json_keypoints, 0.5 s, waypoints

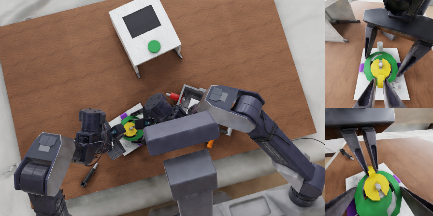R 285 88 68, 16 70 -70, 97 -22 1, 80. L 277 130 83, 14 -47 -87, -96 -28 0, 12. Camera 136 39 1342, 15 -4 -99, -28 -96 0
{"right": {"points": [265.6, 4.0, 151.6, 236.7, 98.8, 67.5, 334.0, 76.4, 68.1]}, "left": {"points": [260.0, 187.1, 187.3, 261.8, 125.7, 82.9, 292.2, 134.7, 83.0]}}

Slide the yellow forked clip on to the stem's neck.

{"right": {"points": [265.5, 3.9, 151.5, 256.1, 94.3, 67.6, 314.5, 80.9, 68.0]}, "left": {"points": [261.6, 181.4, 187.2, 269.2, 121.6, 83.0, 288.4, 127.2, 83.1]}}
